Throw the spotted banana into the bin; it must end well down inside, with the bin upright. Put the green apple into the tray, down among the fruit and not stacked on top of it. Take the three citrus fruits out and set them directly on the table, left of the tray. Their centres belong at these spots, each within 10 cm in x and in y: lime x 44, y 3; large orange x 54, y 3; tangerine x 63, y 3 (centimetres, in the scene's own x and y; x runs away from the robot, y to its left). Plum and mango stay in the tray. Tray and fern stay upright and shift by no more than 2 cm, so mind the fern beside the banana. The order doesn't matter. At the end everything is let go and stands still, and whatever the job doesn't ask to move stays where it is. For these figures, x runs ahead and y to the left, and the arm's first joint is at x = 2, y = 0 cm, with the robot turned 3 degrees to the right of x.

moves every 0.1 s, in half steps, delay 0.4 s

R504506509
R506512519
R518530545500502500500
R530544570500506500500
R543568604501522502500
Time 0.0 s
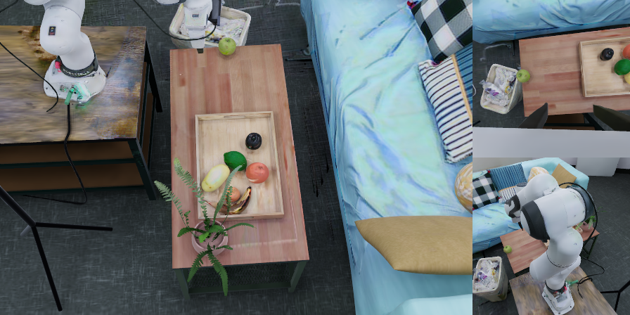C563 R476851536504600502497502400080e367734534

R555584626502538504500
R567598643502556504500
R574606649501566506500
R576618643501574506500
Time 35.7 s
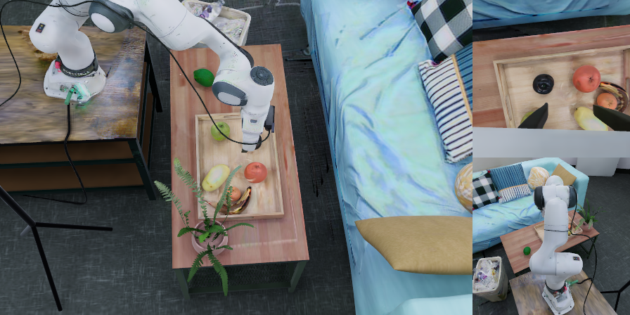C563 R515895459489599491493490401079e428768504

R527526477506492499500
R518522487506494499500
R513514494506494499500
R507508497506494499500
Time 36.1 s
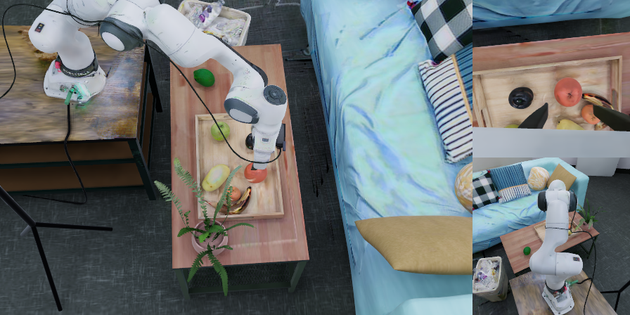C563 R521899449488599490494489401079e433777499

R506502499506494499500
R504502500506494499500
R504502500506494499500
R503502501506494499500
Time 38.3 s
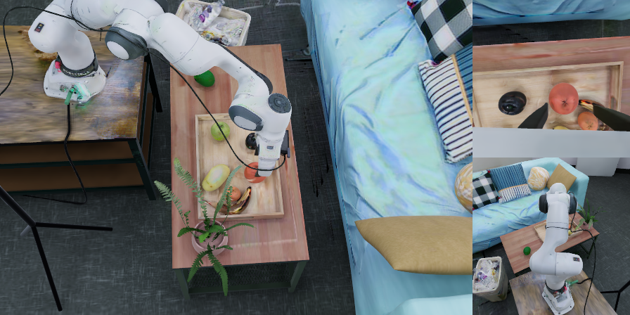C563 R523902445487599490498490401079e435783497

R501500508
R501500506
R501500508
R499510507
R496518506
R493538503
R492552501
R494554501
R499548498502502495500
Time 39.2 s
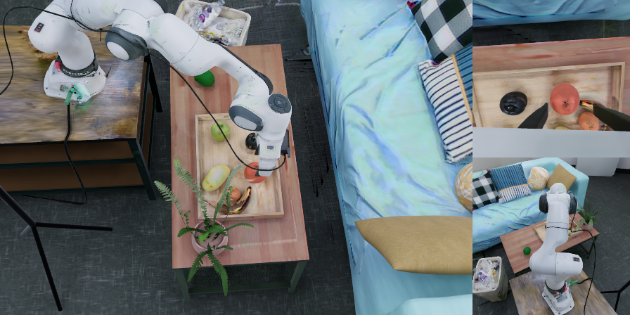C563 R523902446487599491498491400079e435784497

R505540496501502493500
R507532497499502494500
R509530496499500494500
R509530496499500494500
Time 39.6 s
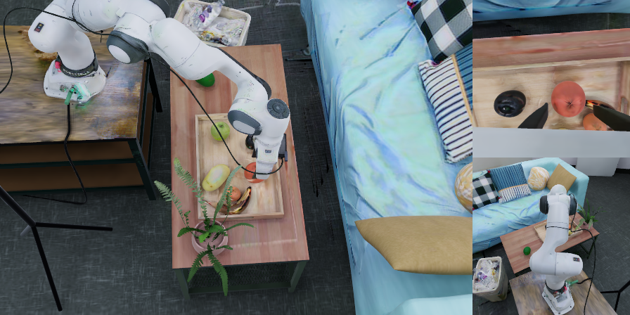C563 R521910446485599493498492400079e436787496

R509526496499500494500
R509522496499500494500
R510514498499500494500
R510508498499500494500
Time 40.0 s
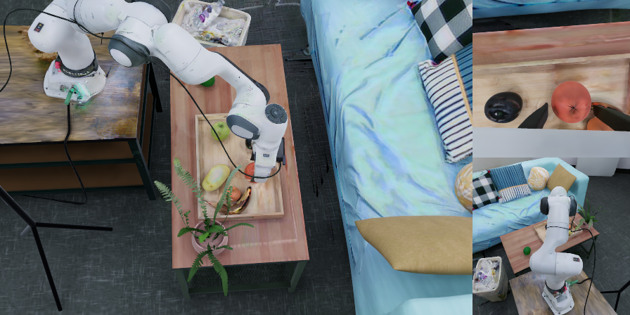C563 R520914446486599493497493400079e437789495

R510504498498500495500
R510502498498500495500
R510502498
R510502498
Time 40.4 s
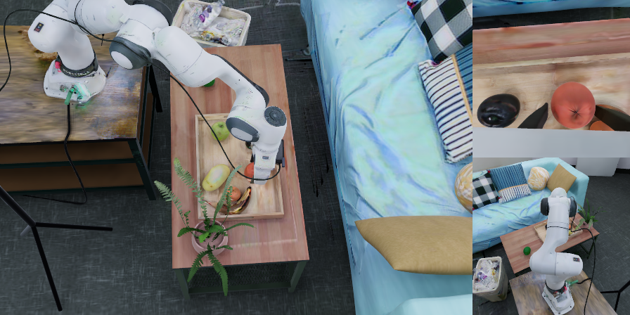C563 R520916446486599493497493400080e437791494

R510502498
R506502499
hold
hold
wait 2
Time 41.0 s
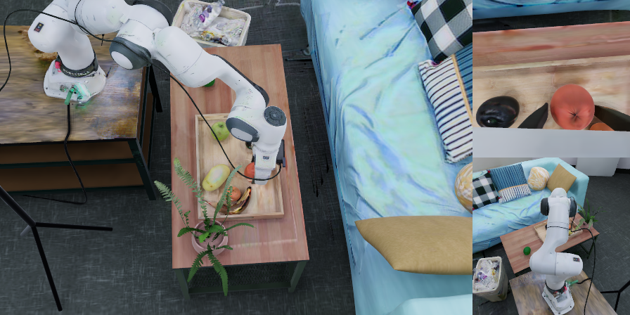C563 R521916445488599493497492400080e437791494

R496502502
R496502502
R496500502
R496500502
R496500502
R497500503
R497500503
R497500503
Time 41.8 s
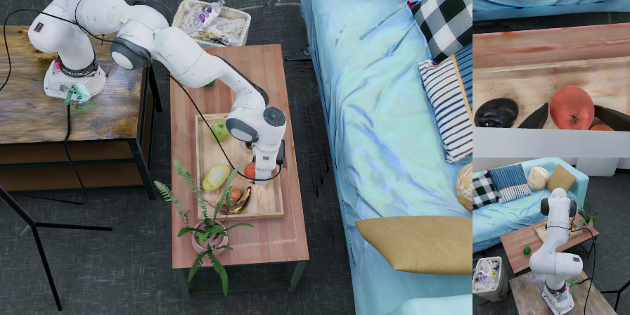C563 R522917445488599493497492400080e437791494

R496500502
R496500502
R496500502
R496498502
R497498503
R499496503
R498496501
R498496501
R498496501
R498496501500500500460
R498496501500500500460
R499496503500500500460
R498496501500500500460
R498496501500500500460
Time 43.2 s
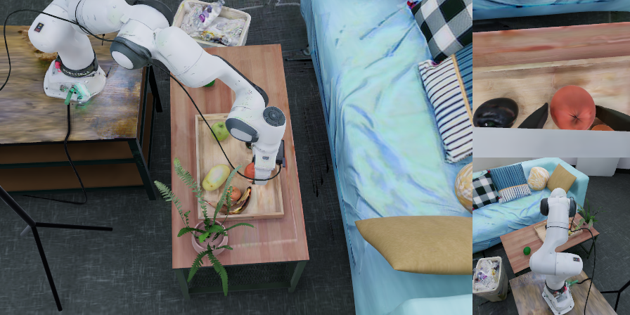C563 R521917445488599492497492400075e437791495

R498496501500500500460
R498494501
R498494501
R499484503
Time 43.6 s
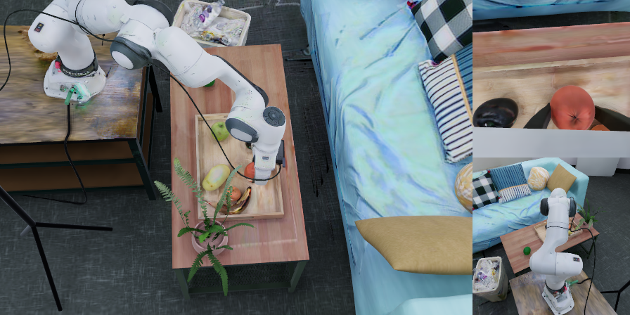C563 R521917445488599492497492400069e437791495

R502474504
R505442506
R506414508
R502384534
R491366563
R474378613502502505490
R460398652502502505490
R443430680503504507490
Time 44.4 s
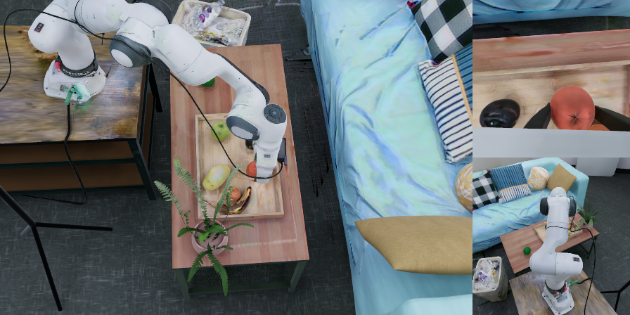C563 R524913445490599491497491400069e437788496

R435454690502504505490
R432470689
R434476684
R436476678
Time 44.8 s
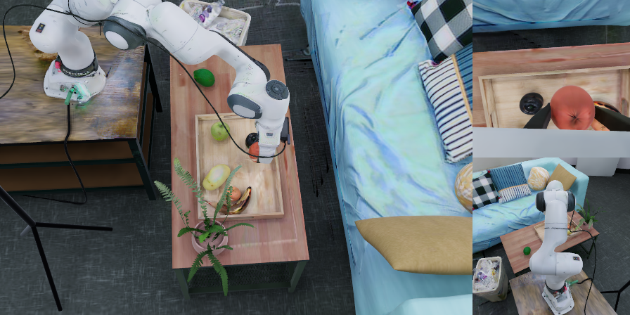C563 R524898459490599492498492400069e434776503

R440474677
R444472675
R447472674
R450478670
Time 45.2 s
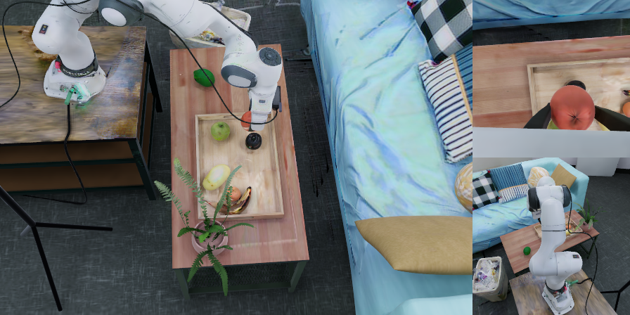C563 R517897488488599494498493400069e430765513

R452484669
R452504660
R454524655
R461554617
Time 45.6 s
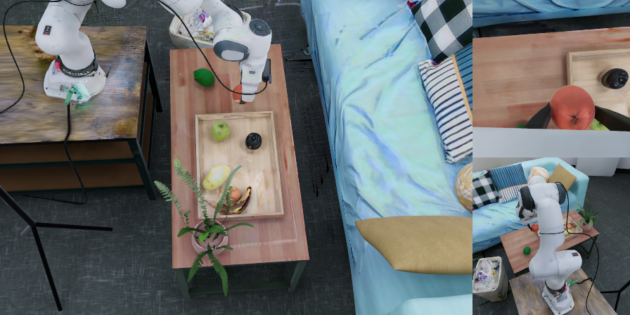C563 R510897516488599494498494400069e426758523

R469576582
R486582537
R499580507
R509562491
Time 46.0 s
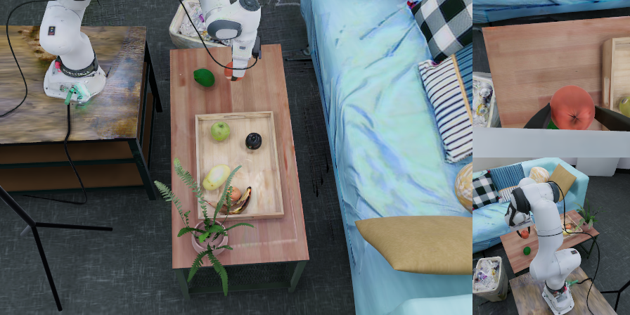C563 R501901545488599494497494400069e425757532

R516548491
R520528495
R522516501
R523506503
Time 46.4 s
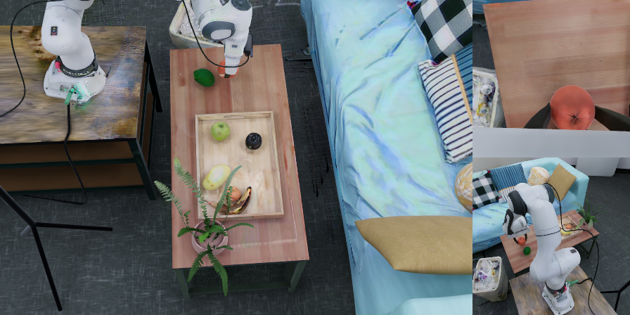C563 R496912550487599495497494400069e428760535

R526500504
R526498504
R526498504
R525498502
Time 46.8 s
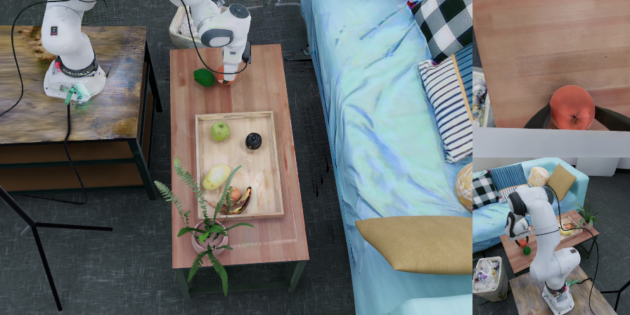C563 R495917549487599495496494400069e431763535

R525498502
R521498502
R512500503
R504500500
R500500500
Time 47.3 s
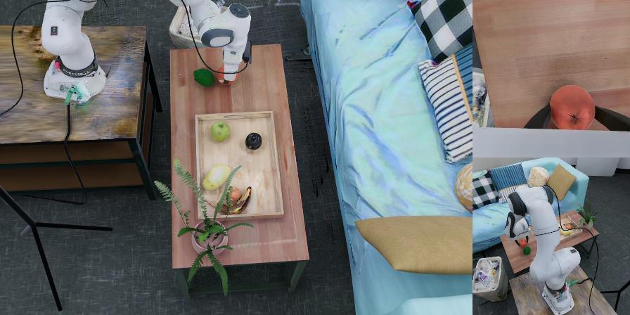C563 R496917549488599494497494400069e431763535

hold
hold
hold
R497498499499500503514
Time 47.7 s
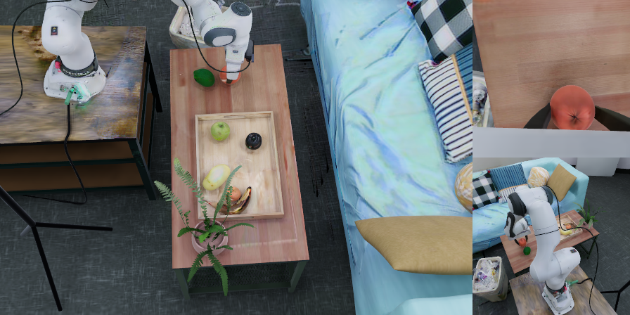C563 R498917550490599493497493400069e432764535

R496498500499500503512
R496498500499500503509
R496500500
R494500501
R494500501
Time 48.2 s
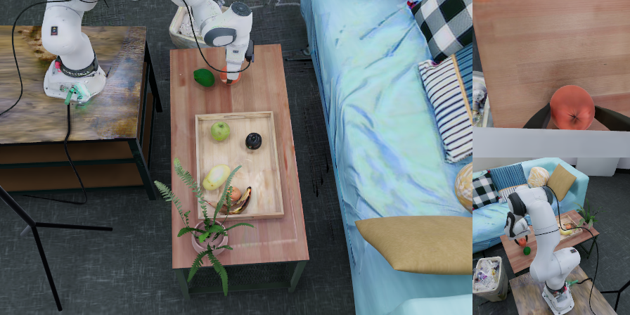C563 R499917549490599493497493400079e432764535

R494502501
R494502501
R494490501
R496480502
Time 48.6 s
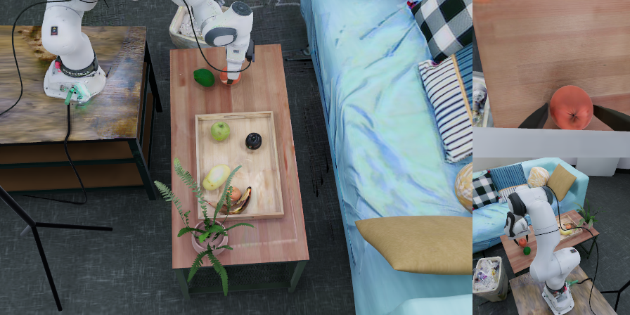C563 R499917549489599493497492400079e432764535

R499450503
R501420506
R499398498
R497388488
R491402442498508501500
R485422404497514499500
R477450359494524496500
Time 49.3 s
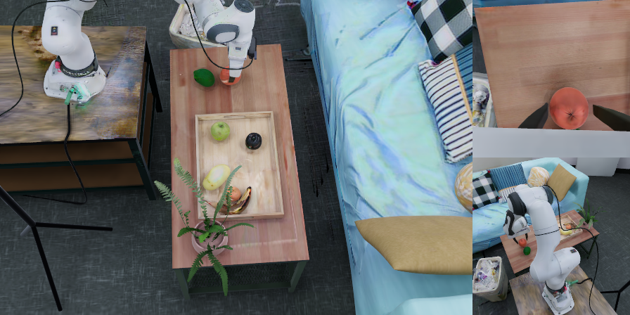C563 R501912549489599492497491400079e430762535

R472472333491528495500
R469486321488534492500
R474492323483538488500
R479496327482540484500
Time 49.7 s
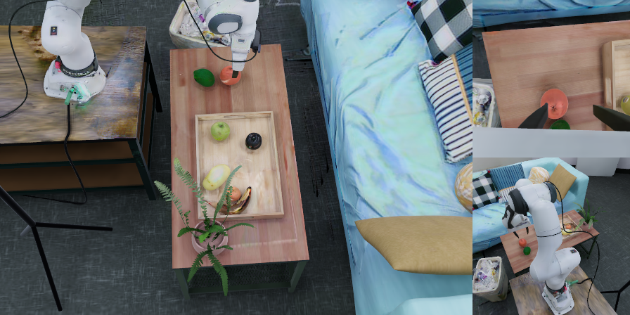C563 R505898538491599488490487401079e424755533

R481496333482542480500
R484498334483544477500
R485500333483544477500
R487504332485542476500
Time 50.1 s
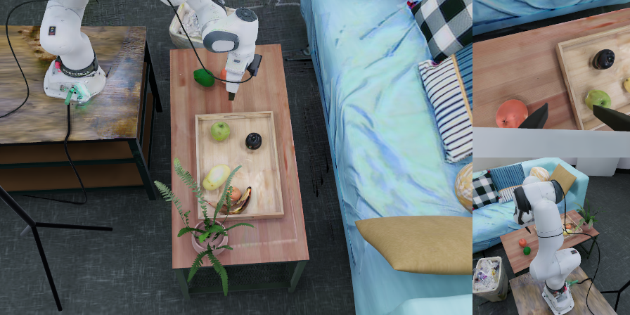C563 R503896512491598481474479406079e422754528

R489510331485540476500
R493516330485538476500
R498520327486536478500
R505526337489530481500
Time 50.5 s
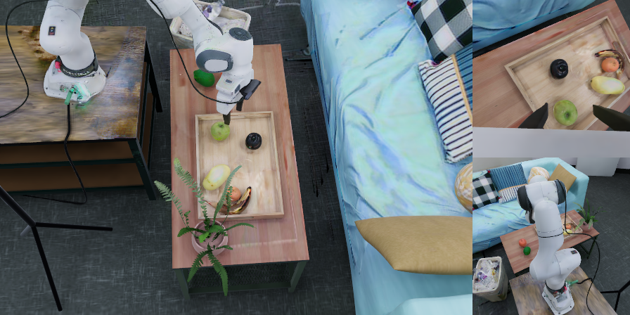C563 R502894485496596471450473418079e421754524

R509530346490524483500
R512534376493516485500
R510538401497510488500
R511538433499506494500
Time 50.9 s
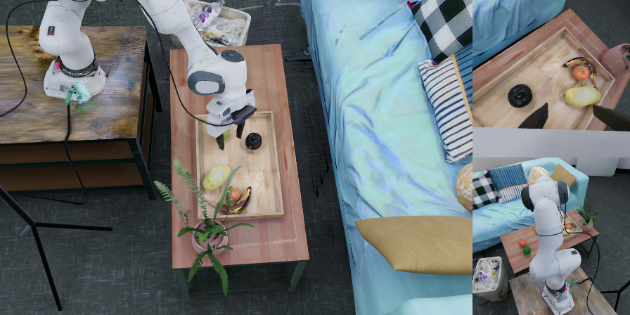C563 R500894455499593462430473434079e424757519

R510538454502502495500
R512532473
R510530484505500496500
R507524492505500496500
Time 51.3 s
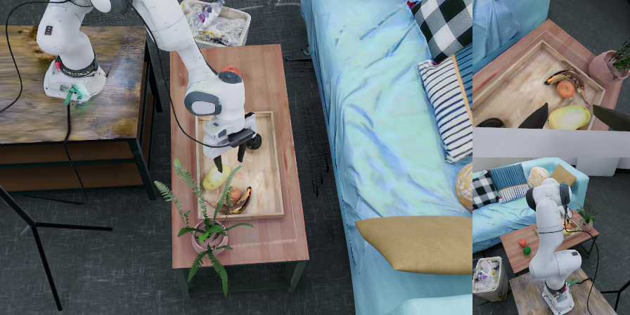C563 R500897438501591458424473441079e428763514

R505520498506500495500
R504516500506500495500
R503514501506500495500
R503514501506500495500
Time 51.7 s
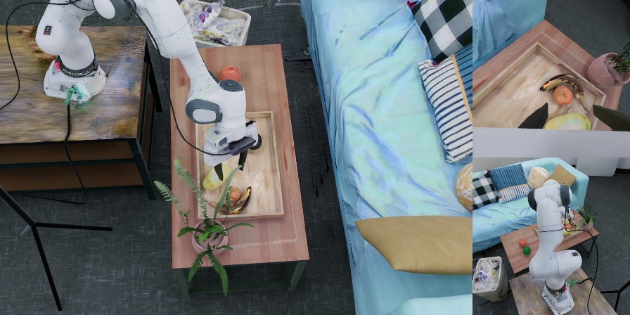C563 R501899434500590457424473441079e430766512

R503514501506500495500
R503514501506500495500
R503514501506500495500
R500514500
R497510499
R497504499
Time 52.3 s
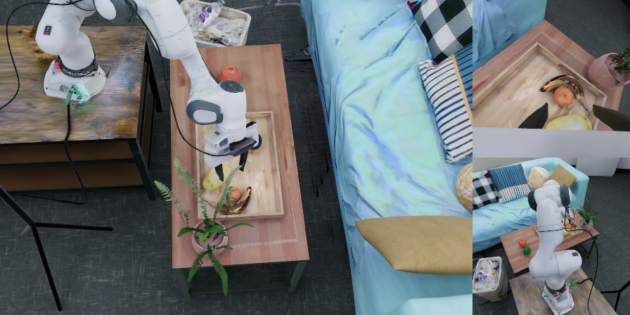C563 R501899434501590457423473442079e431766511

hold
hold
hold
hold
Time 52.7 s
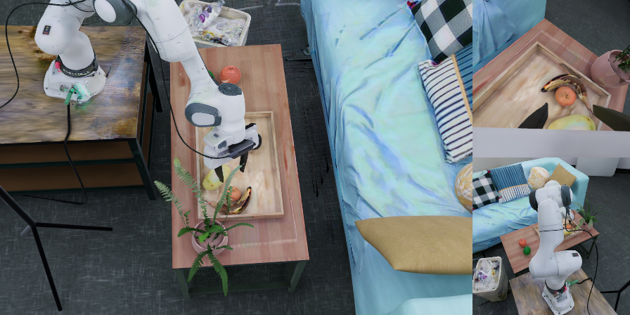C563 R501901434502591459422476442079e431767510

hold
hold
hold
R499506498501498502489
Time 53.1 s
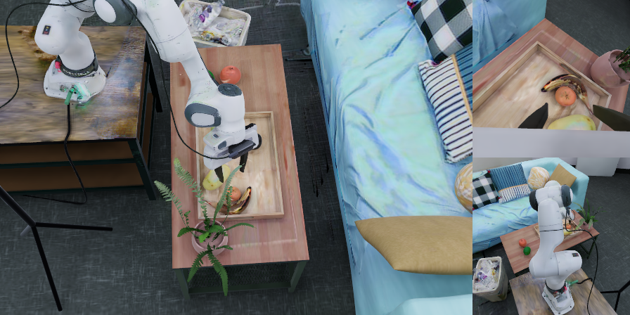C563 R501901434503591459422476442079e431767510

R499514494499496503489
R497534484500490504494
R498554472499484507500
R500564467499484507500
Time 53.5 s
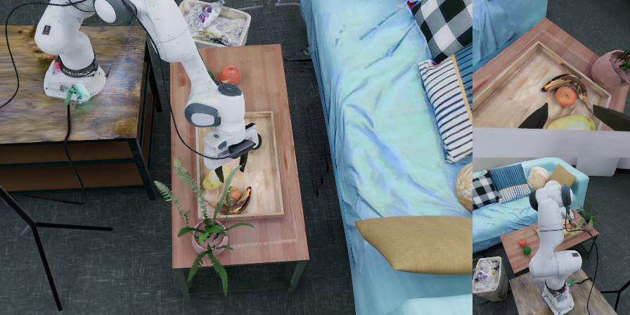C563 R501901434503591460423476441077e431767510

R504566465498486505500
R508560470497490503500
R510552474497494503500
R510542478
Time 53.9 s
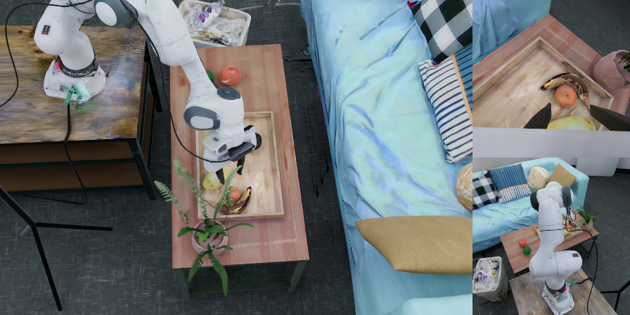C563 R500905432503592460427475437068e432769508

R511536480
R510526484
R509520487
R507512490
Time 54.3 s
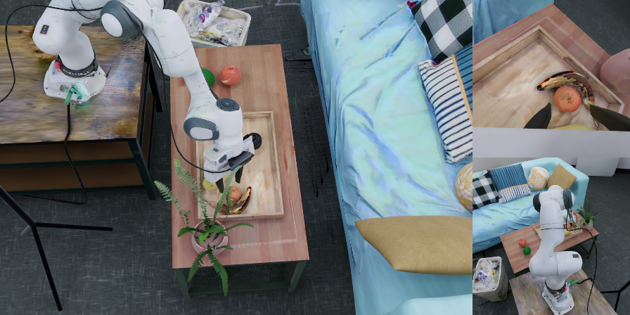C563 R500913429502592461430473434068e434776504

R506508493
R505504496
R505504496
R503504497
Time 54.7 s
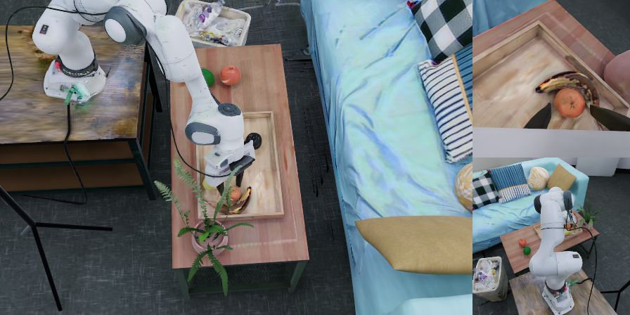C563 R501917427502592460430473434068e436779503

R503504497
R503504497
R504504498
R504504498
R502504499
R501504497
R501504497
R501504497
R501504497
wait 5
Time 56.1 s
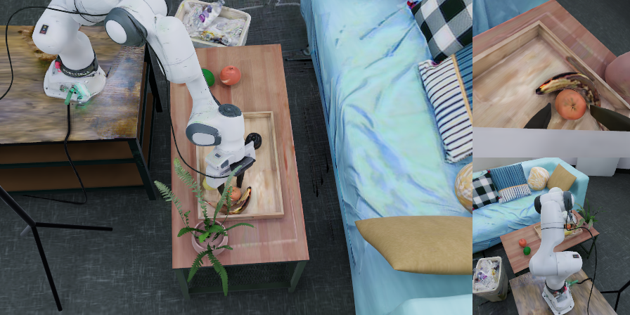C563 R501918426502592460430473433068e436780503

hold
R499498498500500500460
R499498498500500500460
R500498500500500500460
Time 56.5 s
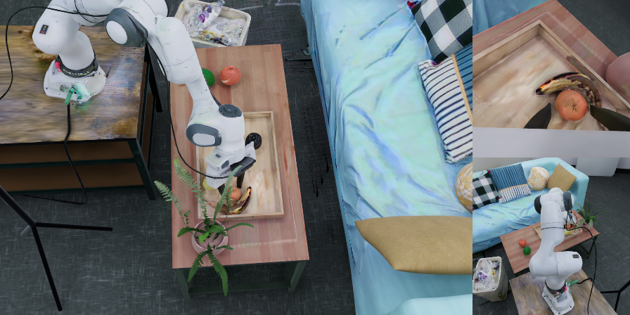C563 R501918426502592460431473433068e436780503

R500498500500500500460
R501498502500500500460
R501498502500500500460
hold
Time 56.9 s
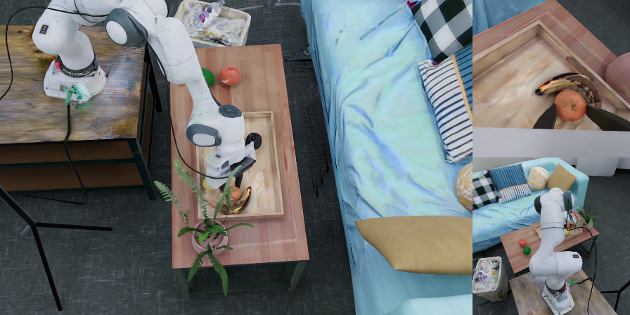C563 R501918426502592460430473434051e436780503

hold
R501488506
R500478509
R499452522
R496426535
R496392568
R486370599501500502490
R481374641
